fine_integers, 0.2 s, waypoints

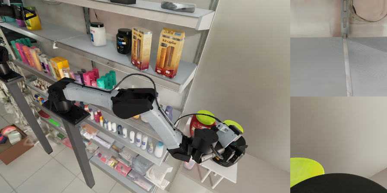R 256 -903 159, 80 -59 5, -59 -81 1, 84. L 256 320 427, 98 0 -18, 0 -100 0, 98. Camera -242 -742 600, 71 36 -60, 50 -86 8
25617,-90328,15912,18100,-5872,18892,8404,25638,32017,42674,24091,2,20084,9783

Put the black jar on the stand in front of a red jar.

25422,-89973,12206,18236,-6022,18855,6856,25675,32078,42705,24096,54,20130,9808
